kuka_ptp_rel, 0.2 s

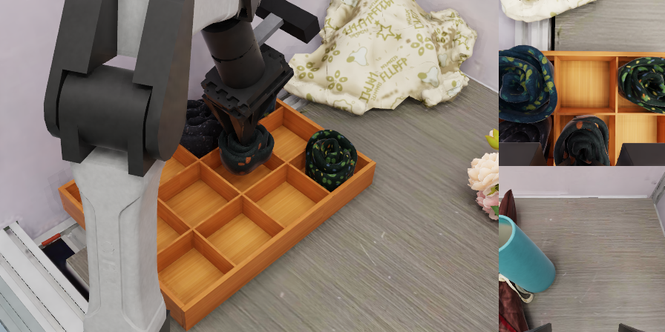R joints 1 72 71 -43 1 1, 329 -302 216, 72 0 -70, 0 -100 0, 74. L joints 31 104 83 -53 10 29, 317 487 91, 33 -1 -94, 2 -100 2, 22. Camera -121 2 701, 48 51 -72, 73 -68 1

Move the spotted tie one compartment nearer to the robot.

L: PTP_REL {A1 0.75, A2 -0.92, A3 0.01, A4 -5.25, A5 -1.69, A6 1.40}
L: GRIP(19.4)
